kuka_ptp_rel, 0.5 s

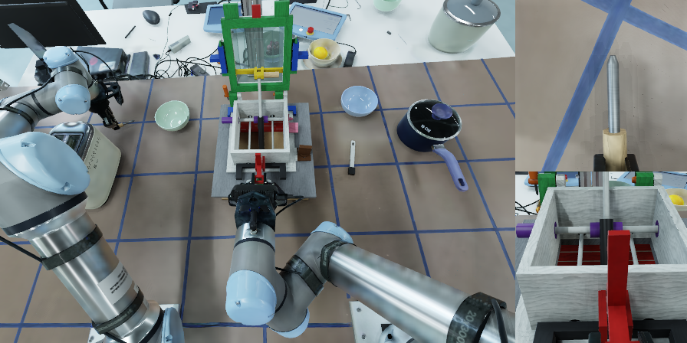R joints 136 -78 129 -192 -131 28, 417 -4 234, 87 -3 -50, -3 -100 0, 25. L joints -67 -137 -66 -66 95 88, 751 569 37, -4 8 -100, -90 -44 0, 13. Camera 182 -28 795, 41 4 -91, -2 -100 -6

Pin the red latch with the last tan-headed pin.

R: GRIP(0.0)
L: PTP_REL {A1 -1.74, A2 5.56, A3 6.25, A4 -11.34, A5 0.03, A6 -0.76}
L: GRIP(0.0)
